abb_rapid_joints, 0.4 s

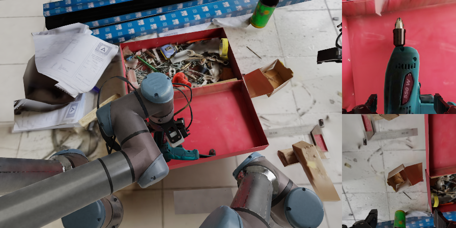R joints 44 -127 111 -95 -71 -40, 371 -388 414, 48 -2 -88, 4 100 0, 87. L joints 28 -108 130 -111 -94 118, 254 86 151, -8 -1 -100, 1 -100 1, 87. Camera 3 56 944, 38 0 -92, -2 -100 -1
T_ROB_R: MoveAbsJ [43.7,-126.7,110.6,-94.7,-71.0,-40.0], vmax, fine, tool0;
T_ROB_R: g_MoveTo 87.2;
T_ROB_L: MoveAbsJ [28.0,-108.0,130.3,-111.2,-93.9,118.0], vmax, fine, tool0;
T_ROB_L: g_MoveTo 87.1;

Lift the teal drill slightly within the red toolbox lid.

T_ROB_L: MoveAbsJ [27.7,-107.1,132.6,-114.3,-93.8,117.7], vmax, fine, tool0;
